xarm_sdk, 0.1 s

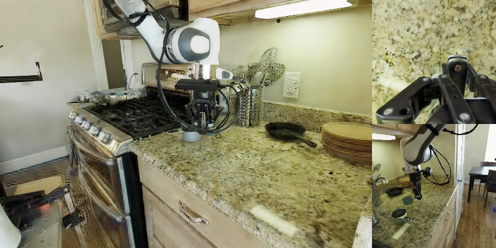R 597 88 90, -6 -3 -100, -56 83 1, 26. Camera 216 -484 341, 46 83 -32, 87 -49 -4
arm.set_servo_cartesian([597.1, 88.4, 89.7, 179.4, -4.1, -145.8])
arm.set_gripper_position(254)

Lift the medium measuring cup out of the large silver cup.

arm.set_servo_cartesian([594.0, 76.1, 65.4, 180.0, -2.5, -145.3])
arm.set_gripper_position(2)
